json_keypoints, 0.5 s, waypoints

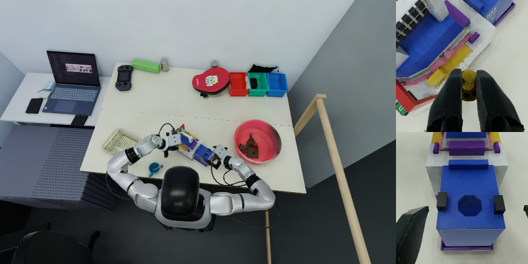R 275 -100 96, 46 75 -47, 85 -52 1, 81. L 278 67 147, 25 -57 -78, -96 -23 -13, 10. Camera -127 -45 1083, 47 1 -88, 6 -100 2
{"right": {"points": [219.2, -190.5, 151.7, 231.7, -74.1, 95.1, 317.7, -126.3, 95.9]}, "left": {"points": [248.7, 135.3, 241.2, 264.0, 63.2, 145.3, 292.8, 70.2, 149.3]}}

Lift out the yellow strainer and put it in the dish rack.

{"right": {"points": [219.0, -188.7, 143.9, 228.7, -73.0, 85.0, 315.9, -124.7, 85.0]}, "left": {"points": [266.1, 251.4, 248.7, 270.5, 226.0, 131.1, 290.2, 224.0, 133.9]}}
